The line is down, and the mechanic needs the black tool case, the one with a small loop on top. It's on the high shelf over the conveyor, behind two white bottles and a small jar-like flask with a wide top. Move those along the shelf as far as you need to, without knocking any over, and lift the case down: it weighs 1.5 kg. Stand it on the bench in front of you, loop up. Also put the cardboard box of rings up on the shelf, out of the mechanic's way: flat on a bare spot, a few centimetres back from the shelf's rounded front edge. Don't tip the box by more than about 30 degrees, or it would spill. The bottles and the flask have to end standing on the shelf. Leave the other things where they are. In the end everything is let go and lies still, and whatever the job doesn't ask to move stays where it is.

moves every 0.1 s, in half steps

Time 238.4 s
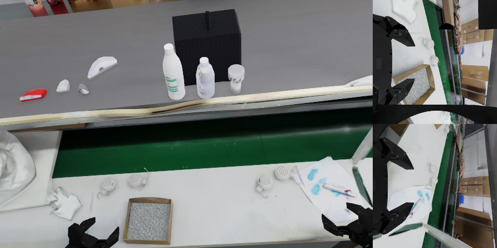C556 R617804348468559574592501539108e601785225 L395808339530559575593498464108e417790223

L509480509502498500479
L520458518506498497478
L538424535512498497481
L544404544514496497491
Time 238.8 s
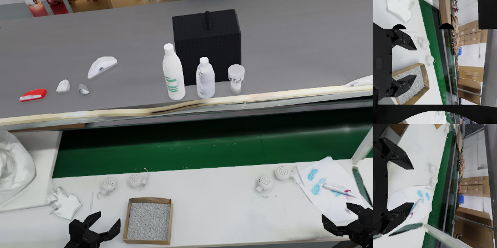C556 R617804348468559574592501539108e601785225 L400798344530556578594497466087e417791228

L553388551516496496500
L553384553516496496500
L556380555518496498500
L555380553518496498500
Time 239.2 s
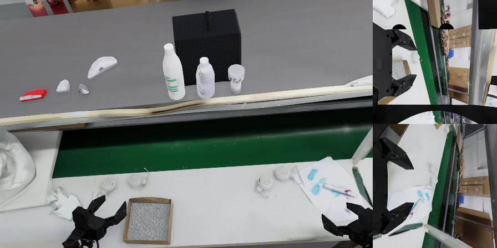C556 R617804348468559574592501539108e601785225 L410776354527547584595497470086e415793242

L557380553518496498500
L557380553518496498500
L557382553526500497500
L535426531510496497500
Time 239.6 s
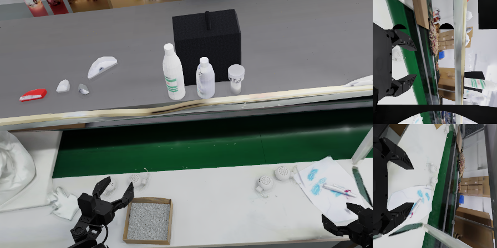C556 R617804348468559574592501539108e601785225 L419757363526536590596500472086e414792260

L535428529504494496500e397426518
L544404540504490496500e377402534
L551360547510486495500e385388573
L567320550516486494500e388374587
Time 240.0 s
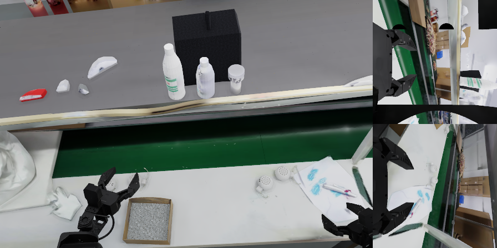C556 R617804348468559574592501539108e601785225 L425750371526532591596500473086e407785265

L577288551522484494500e388358589
L583272552523484492500e392344589
L582272556523482488500e407338593
L578294563517480488500e438344604
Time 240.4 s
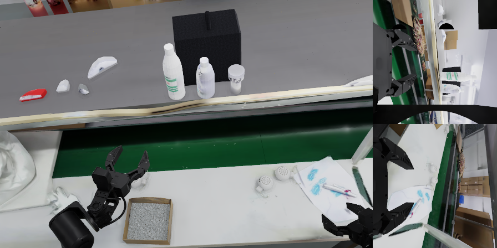C556 R617804348468559574592501539108e601785225 L438721381522518596597502477086e397769278

L573328567513482491500e479362613
L577366571510486495500e521394614
L583398566510492499500
L591420568510494499500
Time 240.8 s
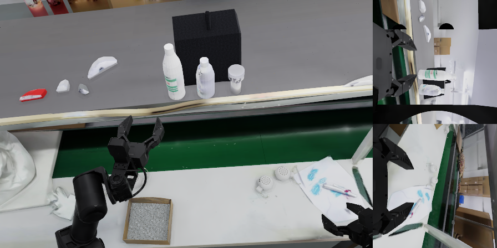C556 R617804348468559574592501539108e601785225 L450698393513512598599500487086e398751297

L591426570508492499500
L593442567504492502500
L589452566504490502500
L571470549502494500500
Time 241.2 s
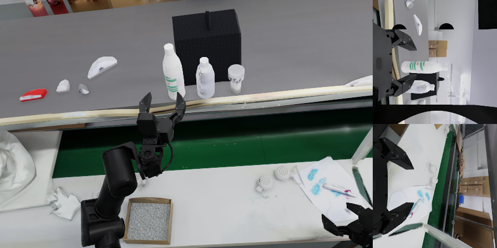C556 R617804348468559574592501539108e601785225 L467686407505507600600500495086e415741313

L554482535500496500500
L520488520
L511496505
hold
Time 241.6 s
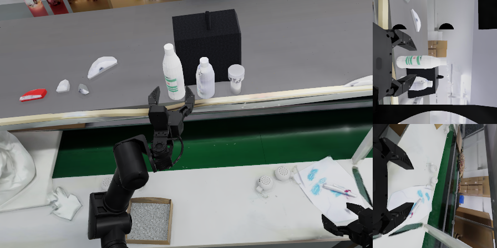C556 R617804348468559574592501539108e601785225 L474684412504507600600500496086e422738316

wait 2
L500498522
L500500542
L504504560
L505504570
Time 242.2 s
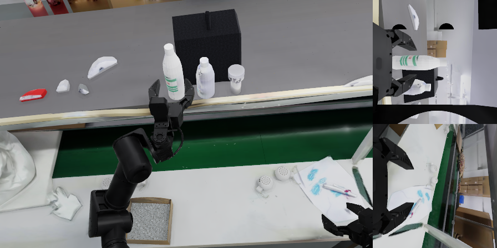C556 R617804348468559574592501539108e601785225 L474684421504506600600500496086e423736317

L504504562
L503504550
L503502528500500500462
L501502510500500500462
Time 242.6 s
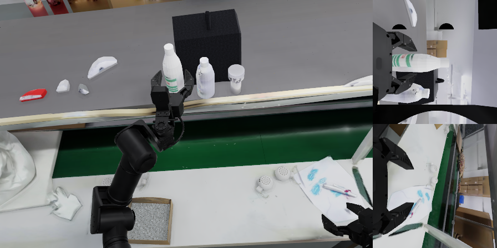C556 R617804348468559574592501539108e601785225 L474685429503507600600500497080e425733318

L502500500500502500469
L502500500500500500487
L500500500500500500489
L502500500500500500489
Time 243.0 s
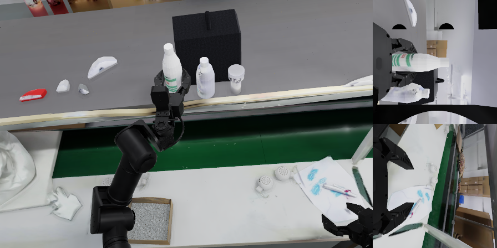C556 R617804348468559574592501539108e601785225 L474685429503507600600500497060e425733318

L502500500500500500489
L502486496
L501472490
L499464488
L497466490
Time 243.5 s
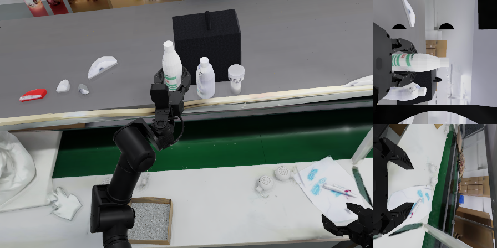C556 R617804348468559574592501539108e601785225 L475680428504507600600500496060e426730319

L497480494
L500490498
hold
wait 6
L470498501
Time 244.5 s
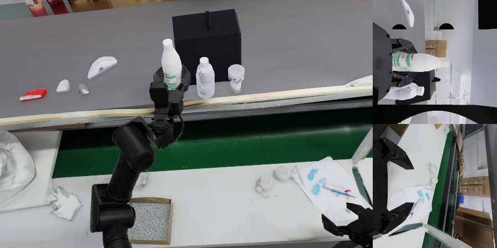C556 R617804348468559574592501539108e601785225 L474679427504507600600500496060e425729318

L442498502500498500490
L396498506500494500490
L378502508500494500490
L358504508500490500490
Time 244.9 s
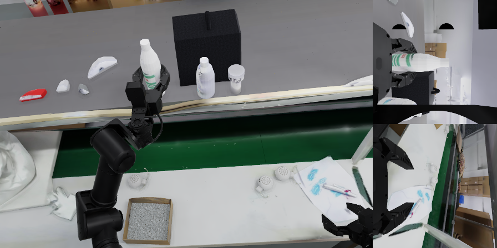C556 R617804348468559574592501539108e601785225 L454678428500506600600500500060e416729314

L356504508498490500490e449508473
L356506508498492500490e455506472
L358504508500492498490
L380512508500492498490
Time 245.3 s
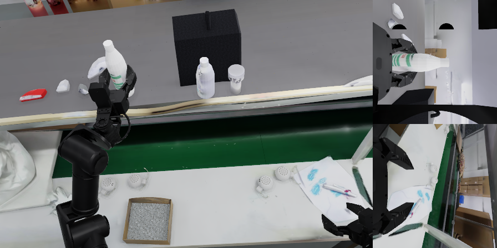C556 R617804348468559574592501539108e601785225 L426678430495507600600500505060e406730309

L410518505500494498490
L448534503
L470546503
L492534503
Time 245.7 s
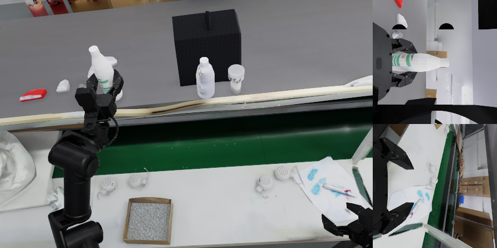C556 R617804348468559574592501539108e601785225 L416684430493507600600500507060e401732305

L498514500
L500502500
hold
L500502500500500500524
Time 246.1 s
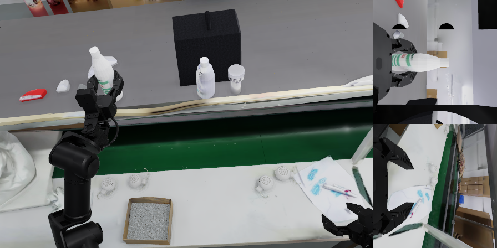C556 R617804348468559574592501539108e601785225 L416685430493507600600500507061e401733305

L500502500500500500524
L500502500500500500520
L500504500498500500508
hold
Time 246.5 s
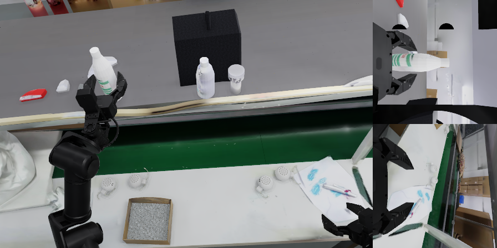C556 R617804348468559574592501539108e601785225 L416685430493507599600500507082e401733305

hold
hold
hold
L500498482
L502496464
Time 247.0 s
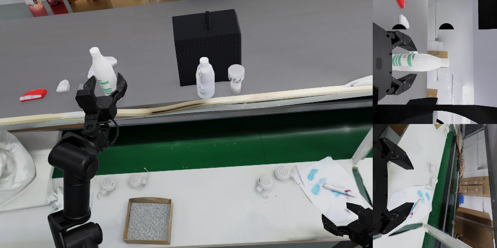C556 R617804348468559574592501539108e601785225 L416685428493508599600500507082e400734304

L503490443
L506492433
L505492443
L502494458
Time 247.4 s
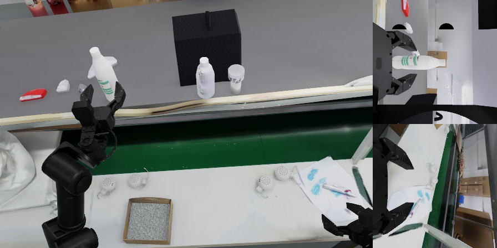C556 R617804348468559574592501539108e601785225 L417683417493507599600500507082e397736300

L502500480
L499500494
hold
hold
hold
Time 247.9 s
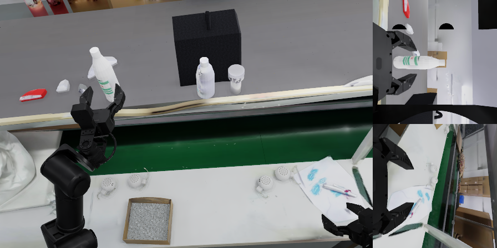C556 R617804348468559574592501539108e601785225 L417683415493507599600500507082e396737300

R487478509502500502470
R476456518506502501470
R457418536512502503474
R442398546515504505487
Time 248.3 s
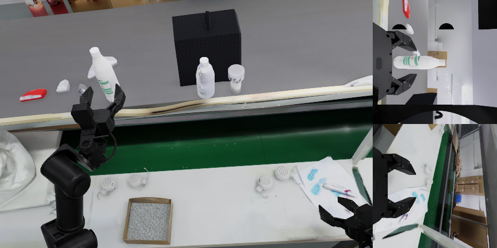C556 R612794352468555577593502537079e601786231 L417683415493507599600500507082e396737300

R435382553518502504500
R431378555518502504500
R433376555518502504500
R429372555518502504500
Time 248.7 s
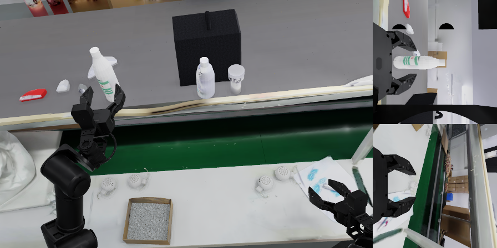C556 R600775361469547583594502534078e602789246 L417683415493507599600500507082e396737300

R431374553518502504500
R446408547518500502500
R463422530510504503500
R455408533508506503500e576436561
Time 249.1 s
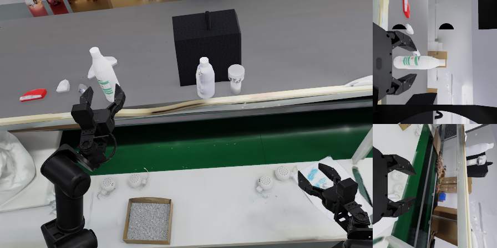C556 R589757371468537587594501534078e605786264 L417683415493507599600500507082e396737300

R444372542515508505500e575422589
R426338549519508506500e565412612
R413318557523506508500e567398612
R409310559523506508500e569384606
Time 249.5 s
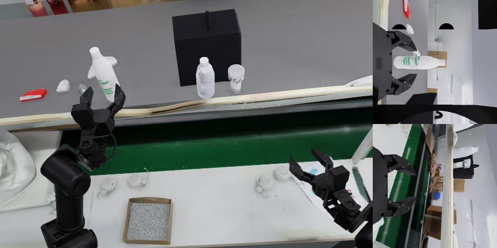C556 R580742377470529591595500531078e612778274 L417683415493507599600500507082e396737300

R411320559521508508500e560378601
R415350560517508506500e532390597
R417384556514504503500
R413402555512504501500
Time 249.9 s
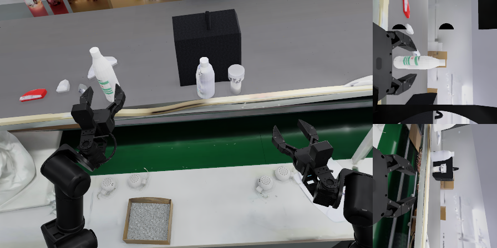C556 R563710391476515596597501524078e617757295 L417683415493507599600500507082e396737300

R409402557512504501500
R395412560510504501500
R391418561510506501500
R387434559508506501500
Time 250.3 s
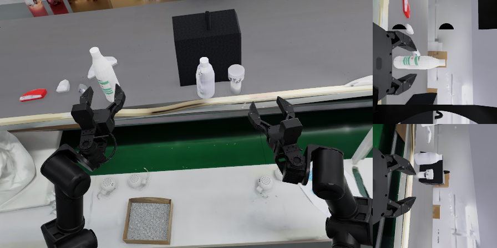C556 R544694404481508598598500519078e602746313 L417683415493507599600500507082e396737300

R391446559504508502500
R412466545502506500500
R433478531502504500500
R469490515
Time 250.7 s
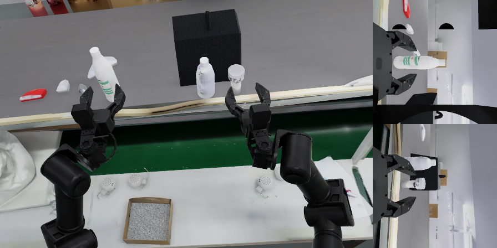C556 R529688412486507599599500514078e588739322 L417683415493507599600500507082e396737300

R486496503
hold
hold
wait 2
R494500521
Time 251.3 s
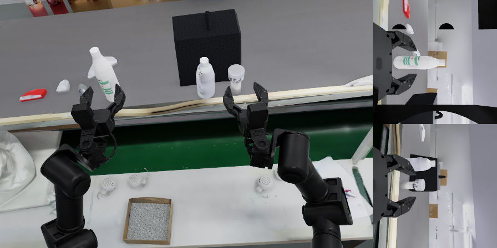C556 R528687413486506599599500514078e586738322 L417683415493507599600500507082e396737300

R490500541
R487504557
R486504564
R487504555
